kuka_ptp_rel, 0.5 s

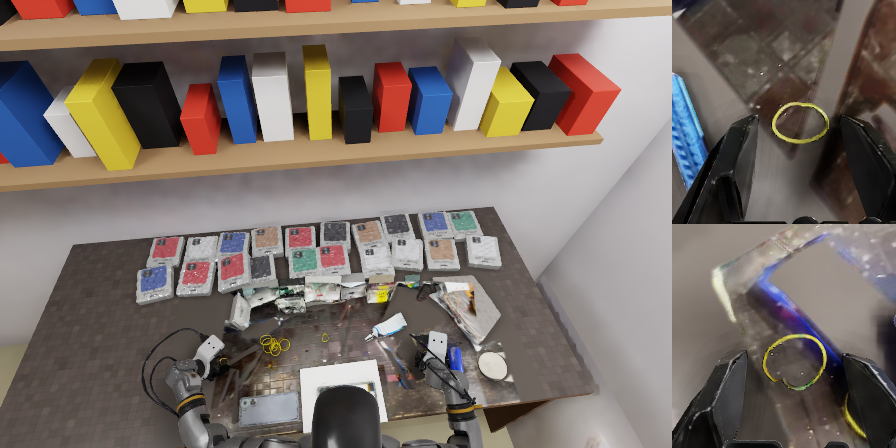R joints -14 -42 -5 -14 90 64 -54, 298 -243 13, 57 -12 -81, -21 -98 0, 55. L joints -16 69 6 38 -9 18 -75, 261 371 13, 45 -33 -83, -57 -82 1, 45. Camera -84 19 1079, 64 2 -77, 3 -100 0

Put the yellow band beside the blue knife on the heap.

R: PTP_REL {A1 -0.09, A2 0.01, A3 0.04, A4 0.06, A5 -0.19, A6 -0.23, A7 -0.08}
R: GRIP(56.0)
L: PTP_REL {A1 0.28, A2 0.00, A3 0.18, A4 -0.38, A5 -0.04, A6 0.18, A7 0.07}
L: GRIP(45.8)
